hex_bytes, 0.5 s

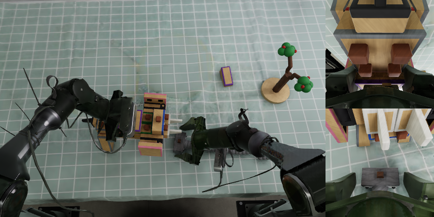R 60 829 225, -63 77 13, 20 0 98, 85. L -93 748 259, 52 86 -4, 8 0 100, 63. Camera 856, 0 93 38, 100 0 0

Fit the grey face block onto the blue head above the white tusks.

8008027FD80080080024C7F7801800800800800C6B
